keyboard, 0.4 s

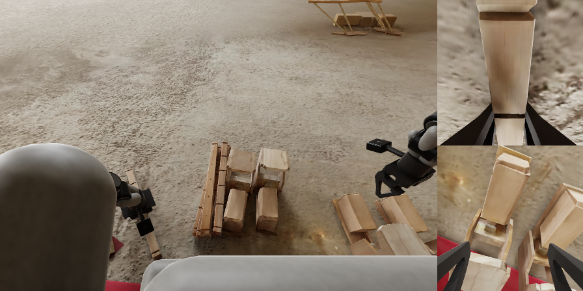R 473 510 332, 1 100 0, 91 -1 42, 74. L -271 722 370, -7 99 12, -88 0 -48, 25. Base. Camera 740, 0 71 70, 100 0 0

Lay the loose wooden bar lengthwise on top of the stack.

L> d1 r4 w2 x20
